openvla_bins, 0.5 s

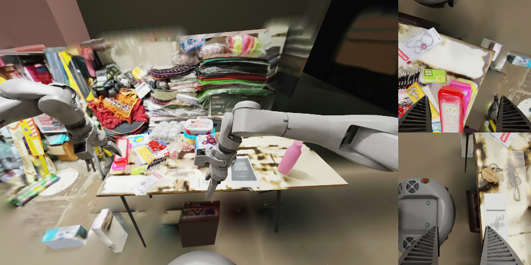R 38 238 638, -22 78 59, 2 -60 80, 78. L -435 118 679, -9 63 77, -94 20 -27, 119. Base. Camera 683, 1 -80 -60

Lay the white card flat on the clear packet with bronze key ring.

128 128 128 128 128 128 170 128 128 128 128 128 128 253 147 125 127
